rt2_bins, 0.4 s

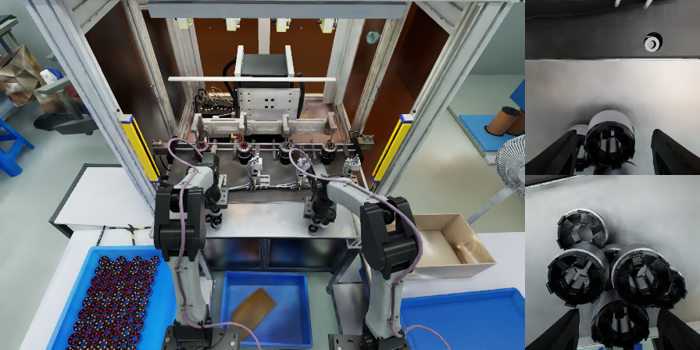R 396 -115 57, 17 -2 -99, -13 -99 0, 50. L 424 252 59, 17 0 -99, 5 -100 1, 50. Camera -103 60 876, 64 3 -77, 5 -100 0

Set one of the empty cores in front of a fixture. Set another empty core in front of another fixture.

0 128 128 125 128 128 128 113 128 128 124 128 128 128 115
